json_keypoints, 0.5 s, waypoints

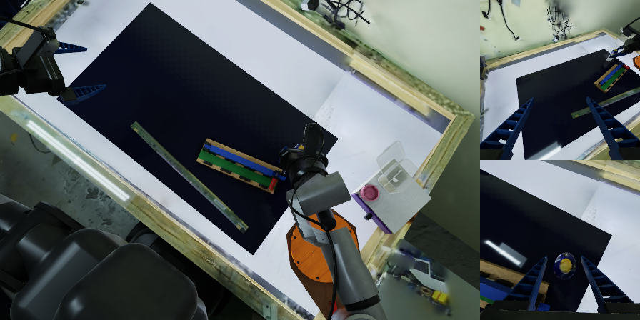R 537 -104 59, 50 29 -82, 51 -86 0, 65. L 339 404 261, 75 -33 -57, -41 -91 -1, 101. Camera 249 -66 927, 18 9 -98, 60 -80 4
{"right": {"points": [477.9, -139.0, 157.1, 515.8, -67.4, 58.9, 559.2, -140.6, 59.1]}, "left": {"points": [248.5, 443.1, 328.9, 314.4, 348.4, 260.0, 363.5, 459.0, 261.2]}}

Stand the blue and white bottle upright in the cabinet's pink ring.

{"right": {"points": [477.9, -139.7, 155.5, 526.1, -85.7, 57.2, 548.6, -123.5, 57.3]}}
